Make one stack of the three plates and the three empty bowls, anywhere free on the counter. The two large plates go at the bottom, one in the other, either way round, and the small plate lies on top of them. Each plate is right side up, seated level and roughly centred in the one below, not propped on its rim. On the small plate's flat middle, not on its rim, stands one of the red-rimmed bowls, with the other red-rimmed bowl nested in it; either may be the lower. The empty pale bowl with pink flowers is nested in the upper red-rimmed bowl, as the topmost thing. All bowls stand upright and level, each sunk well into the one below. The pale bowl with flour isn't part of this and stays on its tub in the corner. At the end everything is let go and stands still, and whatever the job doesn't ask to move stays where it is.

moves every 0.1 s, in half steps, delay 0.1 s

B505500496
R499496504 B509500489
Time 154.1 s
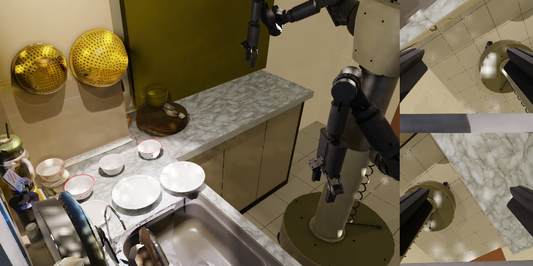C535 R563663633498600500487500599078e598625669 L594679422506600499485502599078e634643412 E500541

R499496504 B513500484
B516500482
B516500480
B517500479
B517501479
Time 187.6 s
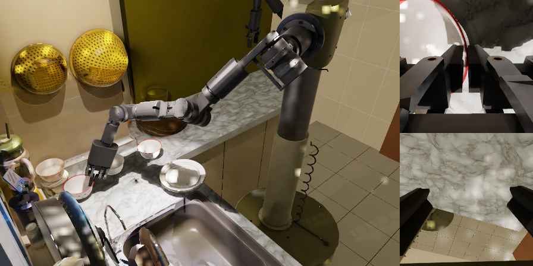C535 R576663704498600501551500586078e626625710 L389732486460591491589541519004e488633470 E551550

L500490500
L500480500
L514468503500496500496
L528460506500492500496
L554468510498484499496
L571472516498478499496
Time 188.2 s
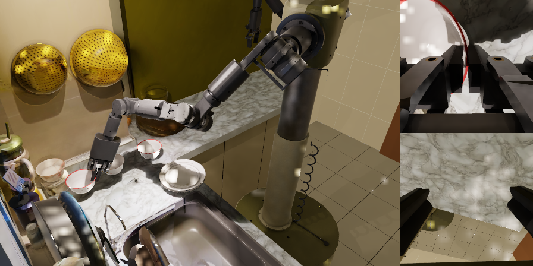C535 R576663704498600501551500586078e626625710 L394725488461591490588541524004e490635465 E551550

L588474522498476499496
L597472526498474499496
L599478526498474499496
L602482530500472500496
L604490530500472500496
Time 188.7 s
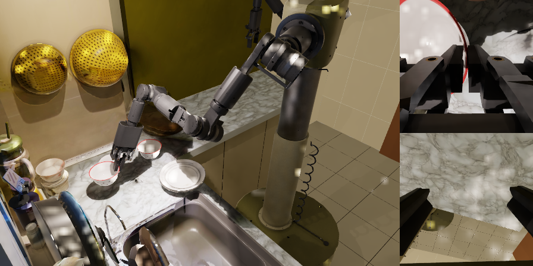C535 R576663704498600501551500586078e626625710 L418717495465591480579541546004e497645463 E551550

L604494530498470499496
L604498530498470499496
L604500530501472498496
L602500530501472498496
L603500532500472500496
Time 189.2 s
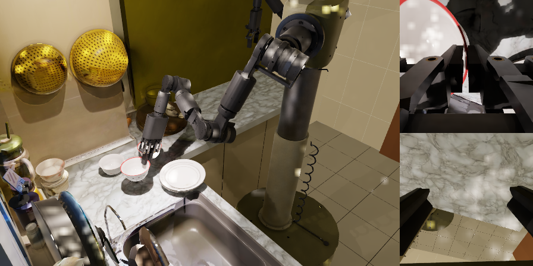C535 R576663704498600501551500586078e626625710 L446716503472591471563540566005e507655472 E551550

L603502534500472500496
L604500530500470500496
L598500530500472500496
L596504529501474498496
L581506524500478500496
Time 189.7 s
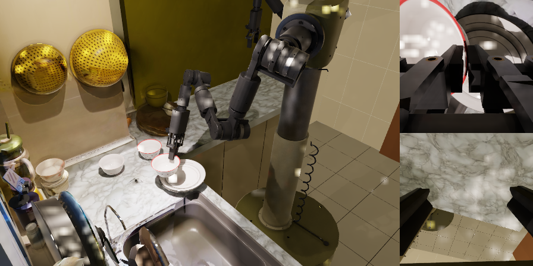C535 R576663704498600501551500586078e626625710 L473717512481591464542540581005e519663485 E551550

L563508519500484500496
L541506511500488500496
L522506508500494500496
L509504503
hold
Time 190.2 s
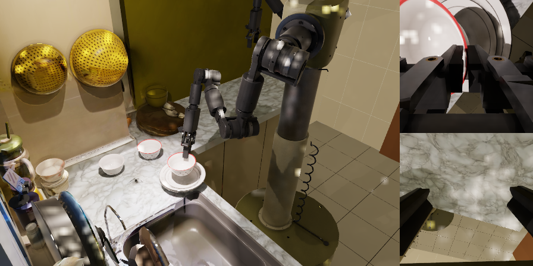C535 R576663704498600501551500586078e626625710 L486718516485592463532540586005e527666491 E551550

hold
hold
L500506500501500503496
L500514500502498505496
L500526500502498507496
L500534500500500506496
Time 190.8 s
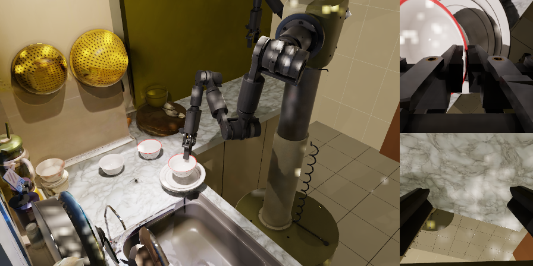C535 R576663704498600501551500586078e626625710 L486721516483592463531540586005e529667490 E551550

L500530500
L501522498
L501510498
hold
hold
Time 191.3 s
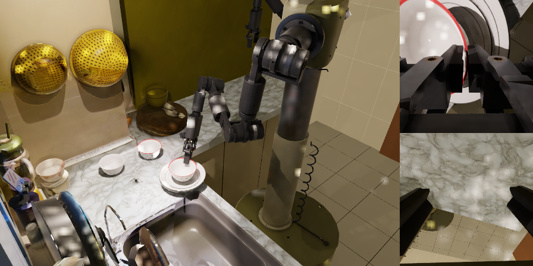C535 R576663704498600501551500586078e626625710 L486726516481591463530541586005e531668488 E551550

hold
L498500499500500500517
L500500500500500500517
L500500500502500501515
L500500500500500500505
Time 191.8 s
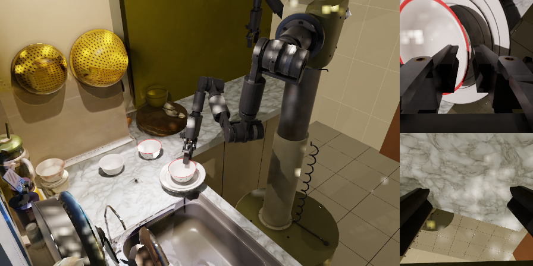C535 R576663704498600501551500586078e626625710 L486726516481591463530541586017e531668488 E551550

hold
hold
hold
L500492504
L502482507
L504466508
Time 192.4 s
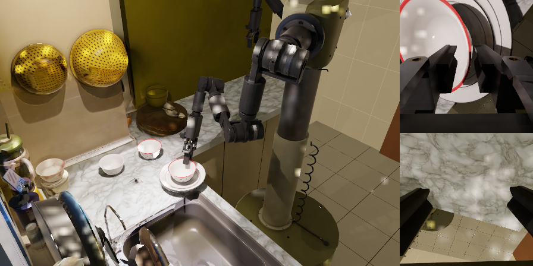C535 R576663704498600501551500586078e626625710 L486726516481591463530541586019e530668488 E551550

L503452510
L488454521500506500500
L475458531500510500500
L458466550501516498500
L445474567501522498500
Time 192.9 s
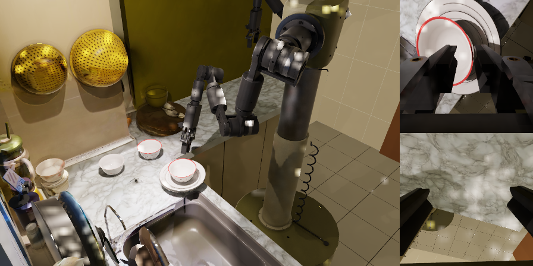C535 R576663704498600501551500586078e626625710 L483715522480591464535541584019e525665495 E551550

L438484575501524498500
L436494579499526497500
L434506580498526499500
L434516580498526499500
L439524578499526497500e458448538
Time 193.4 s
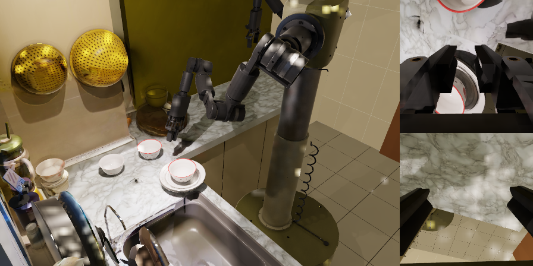C535 R576663704498600501551500586078e626625710 L466714542473591468555541573019e514654507 E551550

L444530569499522497500e463448535
L453524557500518500500
L463520548500516500500
L475514531500510500500
L484506520500506500500
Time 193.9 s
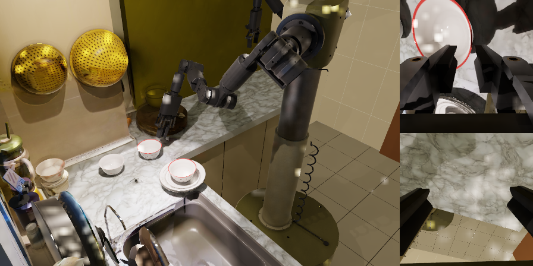C535 R576663704498600501551500586078e626625710 L453721557469591473567541561019e507643516 E551550

L493502508
Le492492499
Le493494497
hold
hold
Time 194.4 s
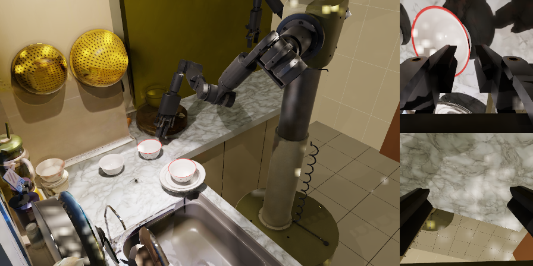C535 R576663704498600501551500586078e626625710 L452721559469591473569541560019e506641517 E551550

hold
L499510497500498500510
L496522494500498500510
L493530491500500500507
L493534491
L494528493
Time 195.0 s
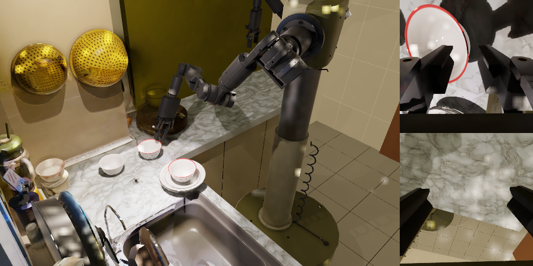C535 R576663704498600501551500586078e626625710 L451726558469591473569541560028e506641517 E551550

L494520493
L497510497e492492499
Le492492499
hold
hold
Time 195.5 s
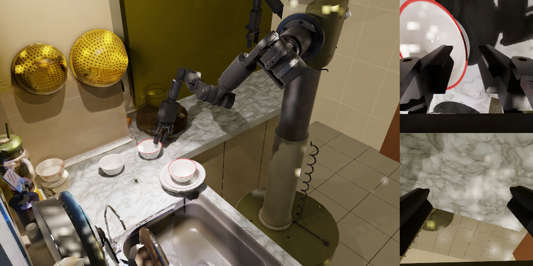C535 R576663704498600501551500586078e626625710 L450730556469591473569541560028e506641516 E551550

hold
L500500500500500500472
L500500500500500500472
L500500500500500500483
L500500500500500500495
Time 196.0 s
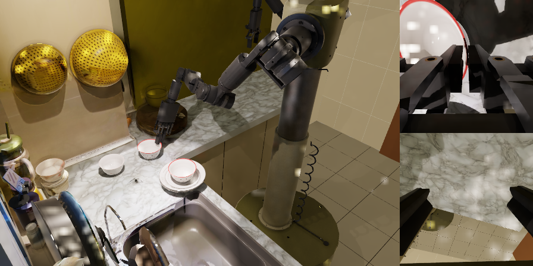C535 R576663704498600501551500586078e626625710 L450730556469591473569541560005e506641516 E551550

L500498500500500500495
L500498500500500500495
L500490500
L500480500
L508456490500496500495
L514440480500492500495
L530432460498484499495
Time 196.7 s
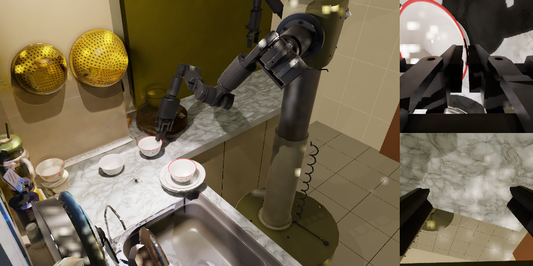C535 R576663704498600501551500586078e626625710 L451723555470591473567541562005e505642514 E551550

L546428445498478499495
L555438433500474500495
L562450425500470500495
L566470420498468499495
L568486416498468499495
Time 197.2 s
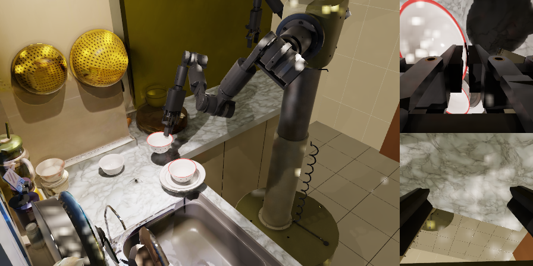C535 R576663704498600501551500586078e626625710 L465707539477591466550541576005e506648505 E551550

L568496416498468499495
L567502423500470500495
L556504436500474500495e525530460
L544506446498480499495e519522466
L528508466498488499495
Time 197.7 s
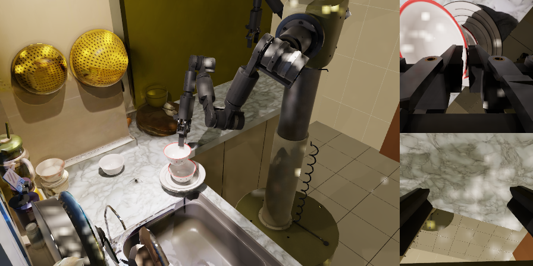C535 R576663704498600501551500586078e626625711 L482706520487591461527541587005e514658496 E551550

L516508480500492500495
L508504490
L503502497
hold
hold
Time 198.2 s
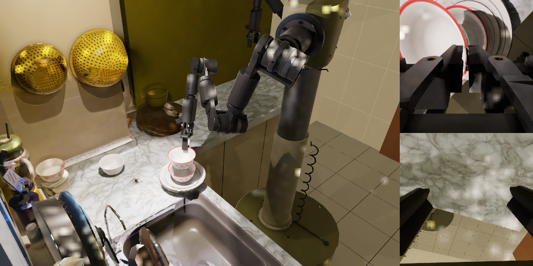C535 R576663704498600501551500586078e626625711 L485708516489591460523541588005e516660493 E551550

L498508499
L498518499
L500538500
L500554500
L500548500
L501538498
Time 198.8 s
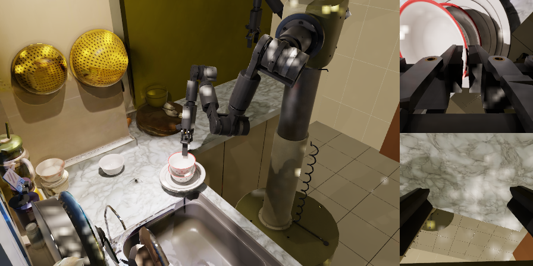C535 R576663704498600501551500586078e626625711 L485716517489591460523541588005e518662491 E551550

L500528500
L500520500
L500510500
hold
hold
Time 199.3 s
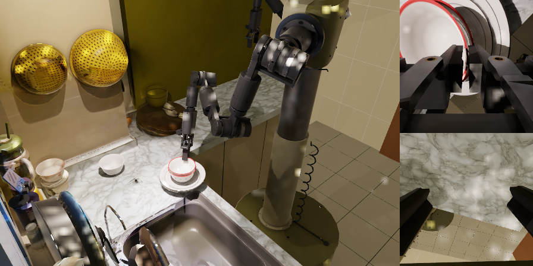C535 R576663704498600501551500586078e626625711 L485722517489591460523541588005e519663489 E551550

hold
L501498498500500500516
L500500500501500498516
L500500500501500498514
L500498500500500500505
hold
